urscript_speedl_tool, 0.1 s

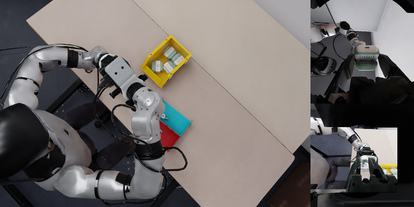R -110 580 177, -56 59 58, 73 1 69, 17. L -102 630 189, 60 -50 -62, 73 3 68, 53. Camera 838, -1 99 17, 100 1 0

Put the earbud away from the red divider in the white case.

speedl(in_tool([-0.043, 0.006, 0.023, 0.00, 0.05, 0.11]), a=5) # right
rq_move(223) # right
speedl(in_tool([0.000, 0.000, 0.000, 0.00, 0.00, 0.00]), a=5) # left
rq_move(217) # left
